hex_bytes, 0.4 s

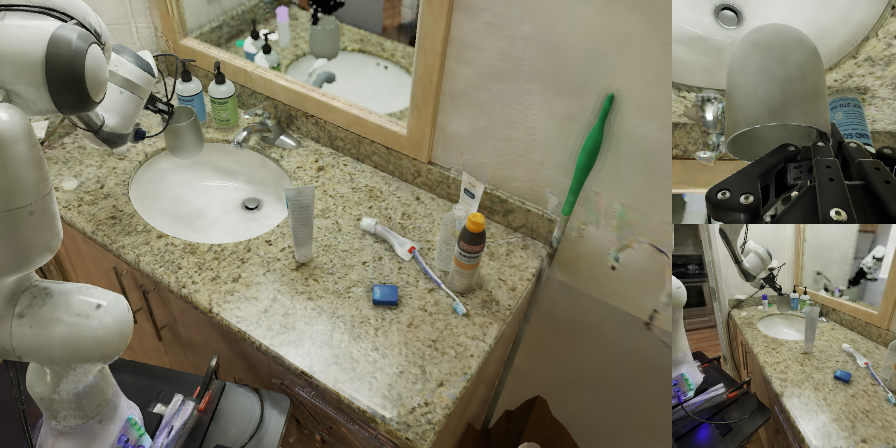R -389 804 1159, 27 78 56, -87 -4 49, 7. Camera 952, 0 71 70, 100 0 0

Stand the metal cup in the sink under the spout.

A6E534B638257EE828FFF
